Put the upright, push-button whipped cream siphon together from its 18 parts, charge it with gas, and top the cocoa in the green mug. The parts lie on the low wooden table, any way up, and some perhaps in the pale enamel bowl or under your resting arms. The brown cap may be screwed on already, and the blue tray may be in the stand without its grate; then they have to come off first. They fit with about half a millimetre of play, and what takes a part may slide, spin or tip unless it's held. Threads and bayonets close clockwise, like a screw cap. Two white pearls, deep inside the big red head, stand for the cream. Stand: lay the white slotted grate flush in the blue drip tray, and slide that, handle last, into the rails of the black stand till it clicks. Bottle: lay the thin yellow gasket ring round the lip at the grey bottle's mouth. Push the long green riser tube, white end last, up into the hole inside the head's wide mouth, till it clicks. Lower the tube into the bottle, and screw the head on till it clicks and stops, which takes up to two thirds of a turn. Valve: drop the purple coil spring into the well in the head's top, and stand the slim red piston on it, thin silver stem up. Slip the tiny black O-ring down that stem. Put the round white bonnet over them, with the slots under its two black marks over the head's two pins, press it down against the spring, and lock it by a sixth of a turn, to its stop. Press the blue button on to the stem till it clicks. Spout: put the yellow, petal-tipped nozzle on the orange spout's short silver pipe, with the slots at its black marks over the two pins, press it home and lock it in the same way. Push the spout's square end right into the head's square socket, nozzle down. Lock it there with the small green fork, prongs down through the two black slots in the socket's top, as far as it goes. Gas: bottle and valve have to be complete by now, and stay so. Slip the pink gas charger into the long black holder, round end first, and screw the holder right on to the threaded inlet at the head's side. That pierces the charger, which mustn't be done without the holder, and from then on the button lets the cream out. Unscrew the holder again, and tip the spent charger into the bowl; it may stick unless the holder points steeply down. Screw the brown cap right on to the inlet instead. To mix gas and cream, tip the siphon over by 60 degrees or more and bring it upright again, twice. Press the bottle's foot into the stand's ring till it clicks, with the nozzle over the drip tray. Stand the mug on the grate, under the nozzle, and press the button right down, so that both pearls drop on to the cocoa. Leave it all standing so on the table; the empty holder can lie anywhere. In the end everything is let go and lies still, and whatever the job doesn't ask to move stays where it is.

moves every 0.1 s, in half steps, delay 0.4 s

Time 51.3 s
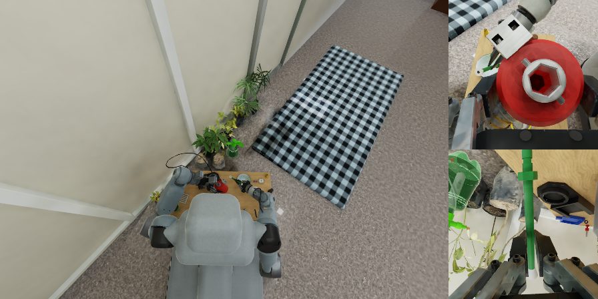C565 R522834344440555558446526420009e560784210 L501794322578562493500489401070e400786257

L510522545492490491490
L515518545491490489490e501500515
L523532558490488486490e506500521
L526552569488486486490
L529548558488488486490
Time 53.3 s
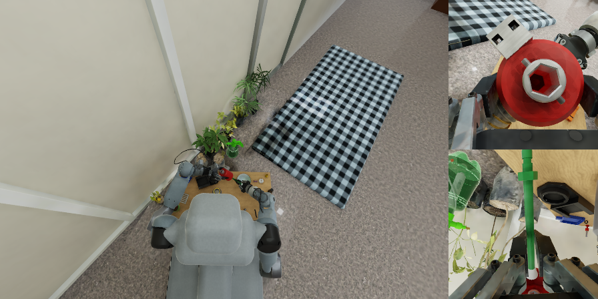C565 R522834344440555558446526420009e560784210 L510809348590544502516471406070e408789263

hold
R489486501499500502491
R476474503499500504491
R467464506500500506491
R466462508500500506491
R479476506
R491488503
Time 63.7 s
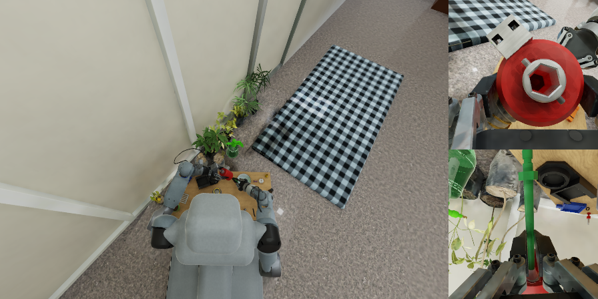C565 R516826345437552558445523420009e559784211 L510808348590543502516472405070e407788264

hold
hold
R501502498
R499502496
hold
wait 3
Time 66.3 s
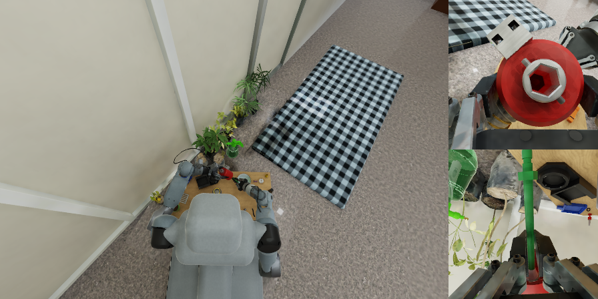C565 R516825345440555558444522420009e559784211 L510807349590543503516472405070e407788264

R472474501504496506491 L502510492
R472474501504496506491 L502510492
R472474501504496506491 L502510492
R472474501504494506491 L502510492
R472474501504494506491 L502510492
R472476501504494506491 L502510492
R472476501504496506491 L502510492
R472476501504496506491 L502510492
R472474501504494506491 L502510492
R472474501504494506491 L502510492
R472474501504494506491 L502510492
R472476501504496506491 L502510492
R472476501504496506492 L502510492
R492500498504496506492 L468492489515506499490
R511526493504494506492 L433474486532510498490
R539558492502498501492 L400464484547514497490
R558576490501500498492 L392448483556516495490e404450454
R533546494518486483491 L405460481554514497490e408446453
R514520502536472468491e528494503 L422472481551512498490
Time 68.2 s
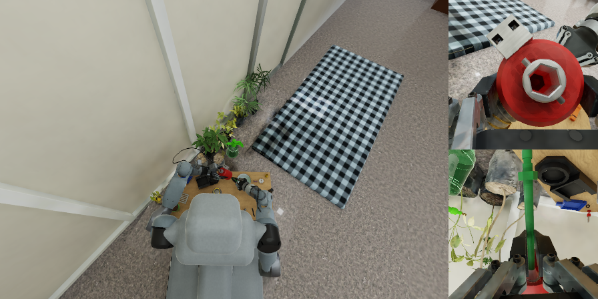C565 R515824345436551558446523419009e560784211 L504805347591542504512483402070e402786261

R492496506543464464491e536494506 L449484481539508498490
R487494506545464464491 L463490486528504499490
R487492506546464462491 L471492486530506499490e467470472
R485494506546464462491e565482513 L469494486534506500490e463468471
R487490508546464462491e579476517 L474496483534506500490
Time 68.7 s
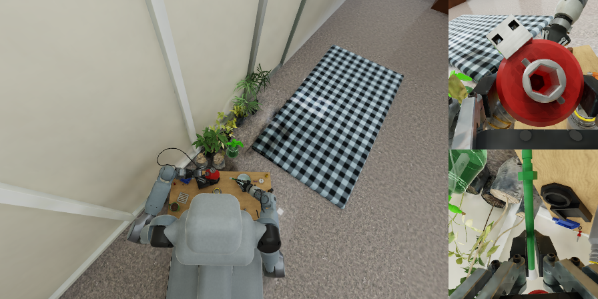C565 R522833345437550559466550420009e567782211 L483796343593535509499528404070e386777250

R486494504546464462491 L483500482532506500490
R484494503546464462491 L488500486530504499490
R486494504546466462491e570472525 L491502489528504499490
R487490508548466463491e587462535 L498504487530504499490
R485494501547464461491 L501508485534504499490
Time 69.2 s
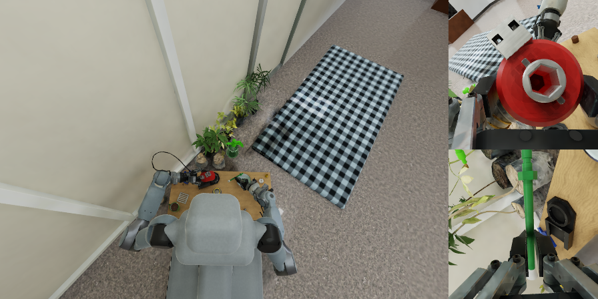C565 R520830348435547560512584447009e581778215 L477795338594531513494554416070e382773242

R484494503546466462491 L509508484532504498490
R487492506548468463491e568462543 L513510487530502499490
R489492507549468461491e569460548 L516510489530502499490
R487496502547466461491 L521516482527506500490e353362570
R484494505548468463491 L535534469535510503490e403406559
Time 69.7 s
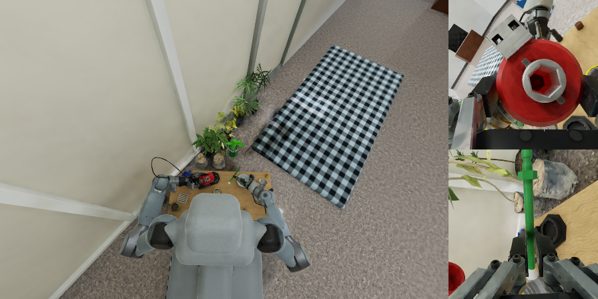C565 R518828350433544560552585496009e595772221 L477797334595527516490575435070e381771237

R489494507550470462491 L551544466544510502490e474474527
R490494505549470461491 L554540469538508500490
R490492505549470461491 L549528485530504499490
R489490509550470462491 L527510496515500499490e506508508
R489492507550472462491 L509500499e477478526
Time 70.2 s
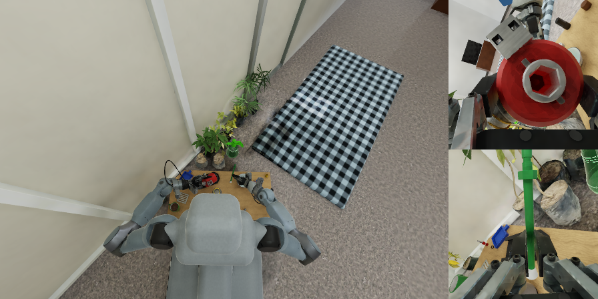C565 R516826352431540560572552547009e606765230 L484803332595523521486591462070e370760241

R489492507550472462491
R489492507549472461491 L502496501
R492492510550474462491 L500494500e479476527
R492490510550474462491 L499494502e472468535
R491494508550474462491
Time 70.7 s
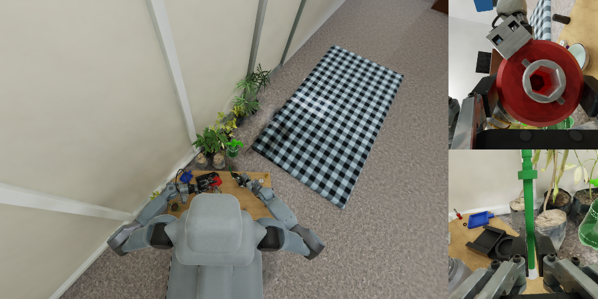C565 R514823354429537560564497577009e611762236 L490807329595521522486595474070e370761243

R491490510550474462491 L503494499
R491492508550474462491 L499494502e486480525
R491490510553474461491e499502510 L499494504e481474532
R491492508550476462491e498504508
R491488510547478465491 L502496501
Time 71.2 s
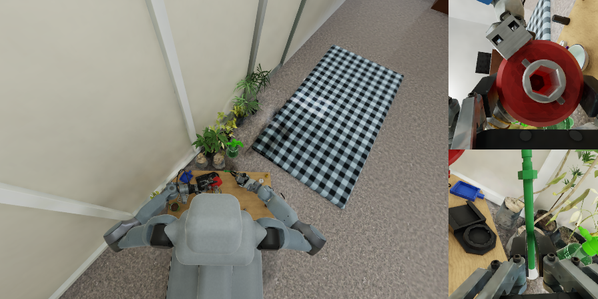C565 R512821357428535560533442574009e613760241 L490807329595520522486595474070e367757247

R482486496533484477491 L499496502
R475486481519490487491 L499496504e488482523
R478492482508496494491 L499496504e488482523
R490498491
R497500497 L499496502
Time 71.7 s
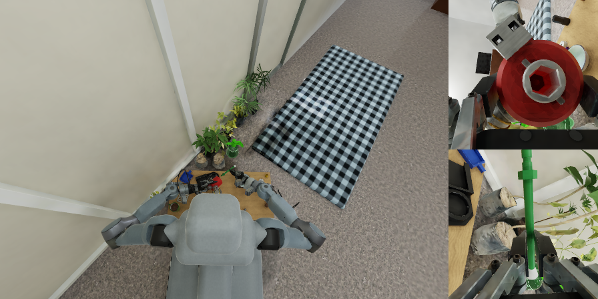C565 R510818359427533560497411546009e613760243 L491807329595520522486595474070e365754251

L499496502
L497496501
hold
hold
hold
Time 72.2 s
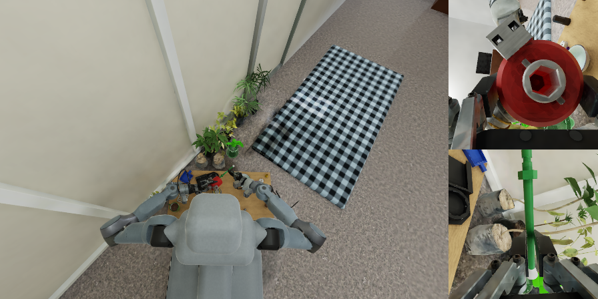C565 R508817357427533560494410542009e613760243 L491807330595520522486596474070e363752253

hold
hold
hold
hold
hold
R496496488501502498491
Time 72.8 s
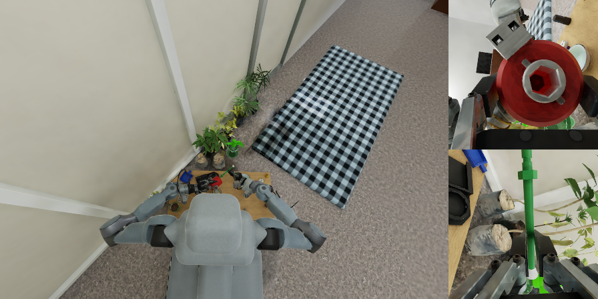C565 R507817357427533560494410542009e613760242 L490806330595520522486596474070e363752253

R492494480499504497491
R487492477
R492494485499502497491
R496496488
R494496487499502497491
R494496487
R492496485498502499491
R494498485
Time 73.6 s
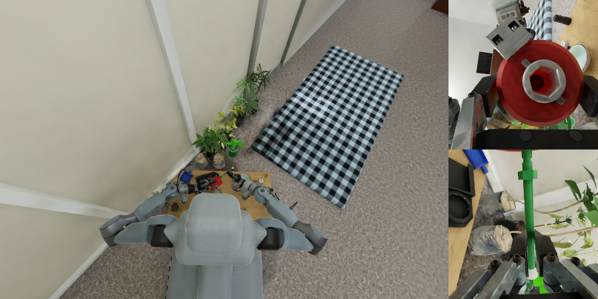C565 R506815353429535562493410543009e614758240 L490806330595520522486596474070e363752253

R496498488499502497491
R498500493
R497498497
R501502498
hold
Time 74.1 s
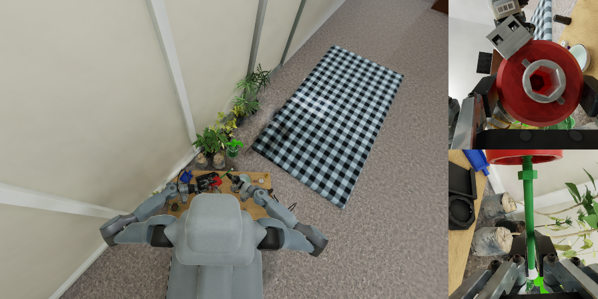C565 R505814350431536563493410544009e614758239 L490806330595520522486596474070e363752253

hold
R500502500500498500491
R500502500501496498491
hold
hold
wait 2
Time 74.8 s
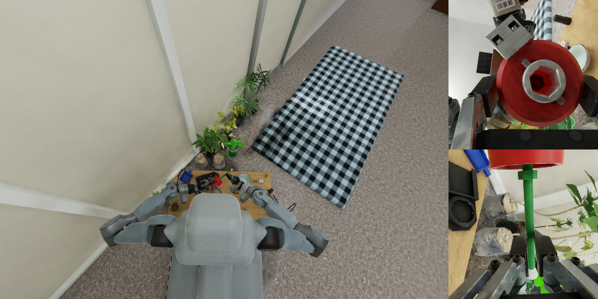C565 R504814349431537562492410544009e615757239 L490806330595520522486596474070e363752253

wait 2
R501500503
hold
R498500499
R493498496
R490498492
R487494489
R487494487
R485494487
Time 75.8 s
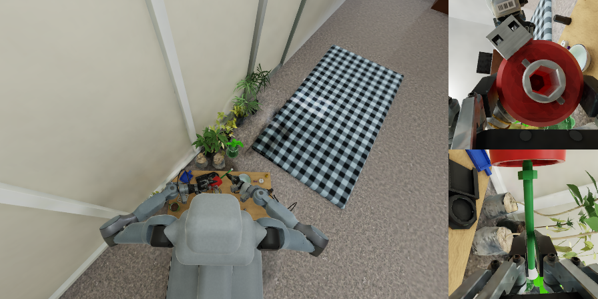C565 R504815350431537562491410544009e615757239 L490806330595520522486596474070e363752253

R485494487
R482494486
R480494483
R477492480
R474492477
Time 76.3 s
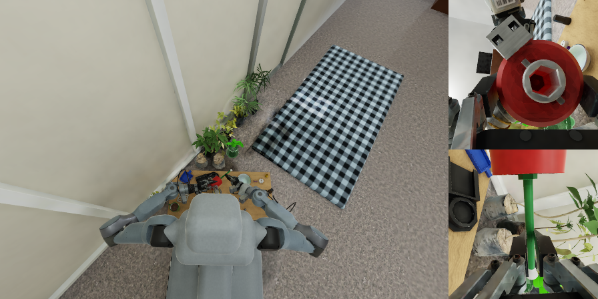C565 R503814348432538563490410543009e614757239 L490806330595520522486596474070e363752253

R472492476
R489496490
R493498496
R495500496
R497500497
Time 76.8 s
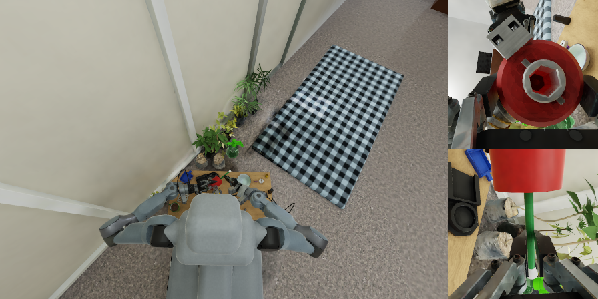C565 R500813346431537562491410543009e614758238 L490806330595520522486596474070e363752253

R497500497
R495500496
R495500496
R497500497
R495500496
R495500496
R495500496
R495500496
R495500496
R497500497502500501514
R497500497502500501514
R497500497499500502512
R503498503 L497504501
R503498503 L497504501
R504498506 L497504501
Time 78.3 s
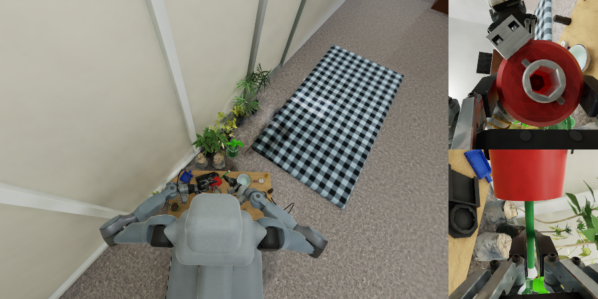C565 R499813345431537562491410543019e614758238 L491806329596519522486596474070e363752253

R504498506 L497504501
R504498506 L497504501
R504498506
R504498506
R505498504
R503498503
R503498503
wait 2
R530486485495502503500 L502480494484506511490
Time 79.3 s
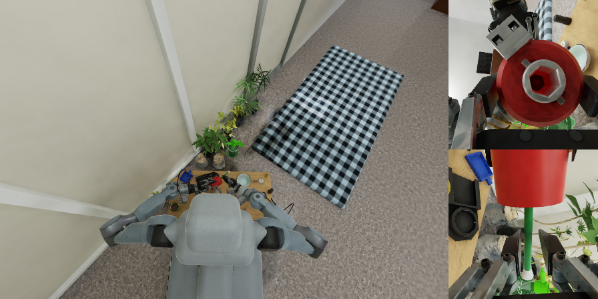C565 R498813345430536562491410543022e614757237 L490806330595520522486596474070e363751254

R559474469491504508500 L503460490469510525490
R569472470487506513500 L507444492475512525490
R563478474482508517500 L509450490481510519490
R554484482480508515500 L506464487479508520490
R544490481483506513500 L506466489477508524490
R536494480485506514500 L507466492480508523490
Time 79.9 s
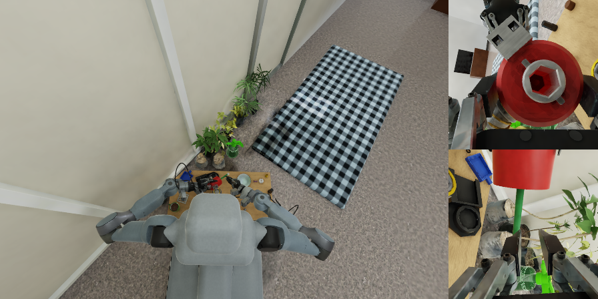C565 R508809341430536562498413549022e620747236 L490802329592536514472587459070e361747258

R535500478482506515500 L507468492482506522490
R533506477480506517500 L508474490480506521490
R531510476480508515500 L508476490480506521490
R526516473480508517500 L508478494482504523490
R520518471477508518500 L507480492479502527490
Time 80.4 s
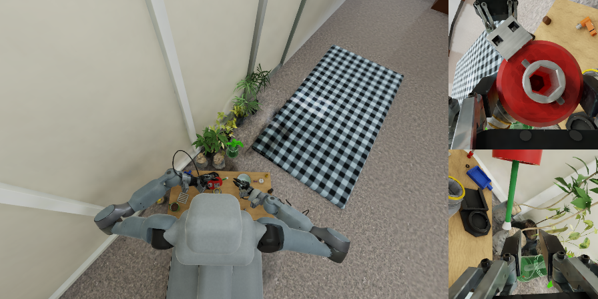C565 R518806336429535561515423562022e627731236 L491796326583556500454569444070e361744268

R516526471478508516500 L507482492481502525490
R506528470480508517500 L506486494484502522490
R499532470477508518500 L504492495484502524490
R495534471478508516500 L504496493481502525490e532486576
R490534473480508515500e488532473 L504500495480500529490e536472588
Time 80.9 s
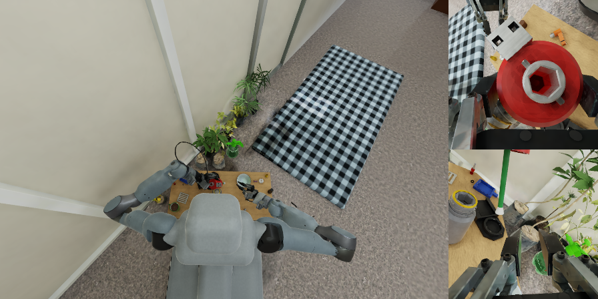C565 R524808330427535559531439573022e629724237 L492792323568572485439544434070e367748283

R483534474480506515500e485538470 L497506495480500536490
R480536477480508517500 L502508492480500536490
R477538480482508517500 L502510494482498534490
R466544476479508518500 L501506498489500520490e516446554
R461548479477508518500 L495502503498502506490
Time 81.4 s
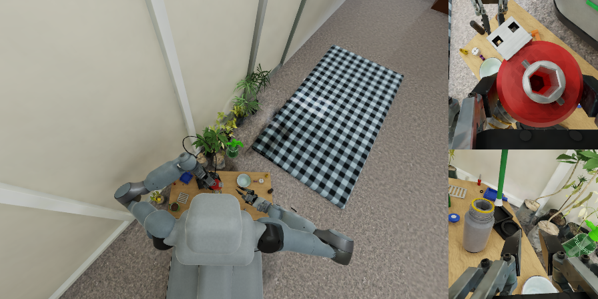C565 R522816323426535558543459580022e626729233 L492792321548583472432515428070e376747300

R442558479475510519500 L492502504
R427566480472510522500 L494502500e489468507
R432556482475508519500 L499500497e490458511
R449544489481506513500 L493500502
R474524496491504508500 L494500498
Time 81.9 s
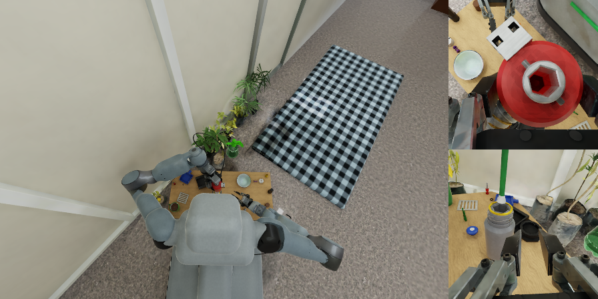C565 R513827318425534557555482582022e620743226 L493793321536587466431500428070e382740312

R490510497 L496500499e497488503
Le497490503
hold
hold
hold
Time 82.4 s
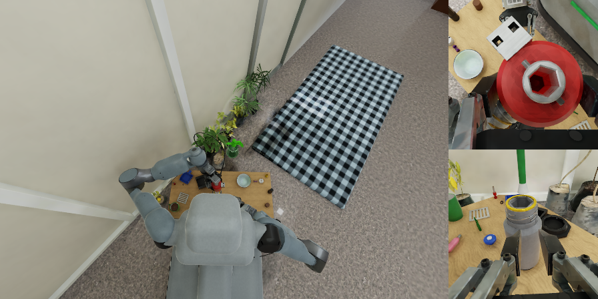C565 R502836316425533557560499580022e611756223 L493793320537586465431500428070e381735314

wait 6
L501506498501498503490
L501512498
L501514496e496474507
L501508496e496474507
L496504499
hold
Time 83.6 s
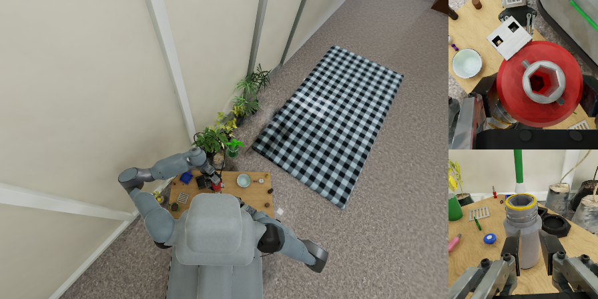C565 R502836316424533557560500580022e611756223 L492794321536587466432500427070e381734314

hold
hold
hold
hold
hold
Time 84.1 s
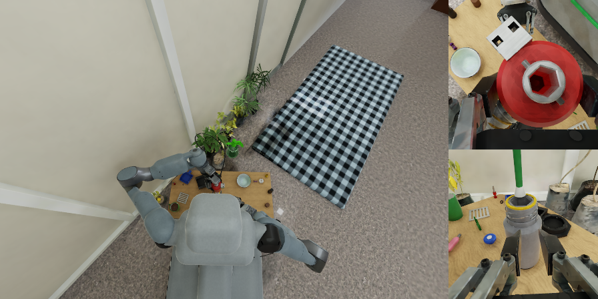C565 R502836316424533557560500580022e611756223 L492795320536587466432499427070e380731315

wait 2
L500512500
L500526500502500501490
L501536498
L501536496e499488504
L501550498e501490504
L496562501
L496544501
L499538496
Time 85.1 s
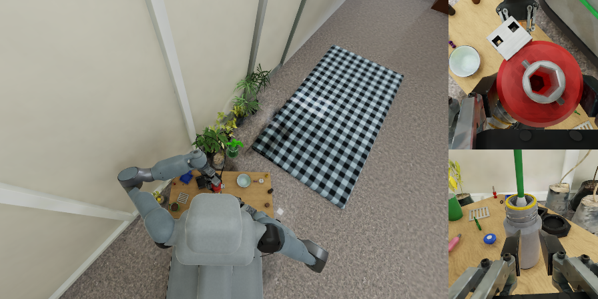C565 R502836316424533557560500580022e611756223 L493801320536587467432501427070e381732314

L502540501
L499546497
L499526497
L500520500
L502522501e503498503
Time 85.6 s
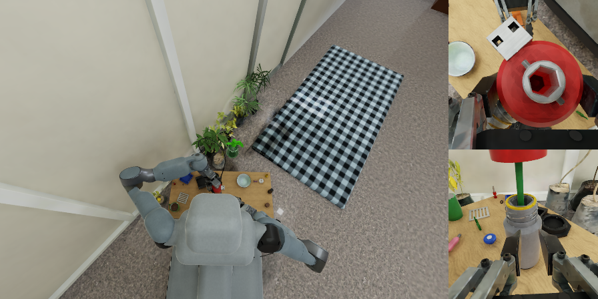C565 R502836316424533557560500580022e611756223 L493812320536588467431501427070e381733315

L500524500e501498503
L498518499
L501514503
L500516500
L501518498
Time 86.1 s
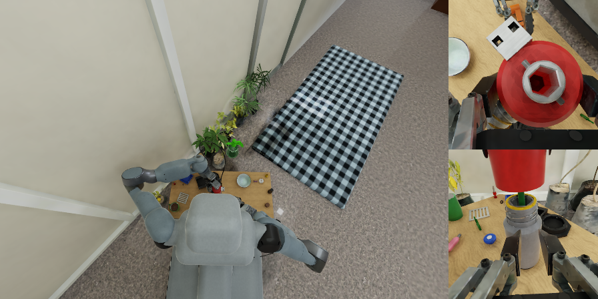C565 R502836316424533557560500580022e611756223 L492819320535587467431500427070e382735315

L501516498
L501508498
hold
hold
hold
